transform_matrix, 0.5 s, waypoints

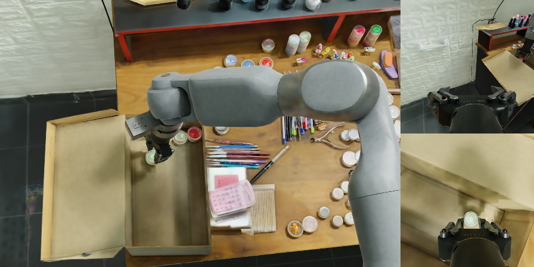R 450 117 29, -7 23 -97, 96 29 0, 34. L 296 595 266, 72 -37 -59, -46 -89 -1, 102. Camera 94 63 1201, 32 -6 -95, -18 -98 0
right matrix: -0.280 0.957 -0.070 0.450 0.929 0.289 0.233 0.117 0.243 0.000 -0.970 0.029; gripper: 0.034
left matrix: 0.517 -0.463 0.720 0.296 -0.277 -0.886 -0.371 0.595 0.810 -0.007 -0.586 0.266; gripper: 0.102

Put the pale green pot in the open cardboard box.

right matrix: -0.280 0.957 -0.072 0.449 0.929 0.289 0.232 0.117 0.243 -0.002 -0.970 0.019; gripper: 0.027
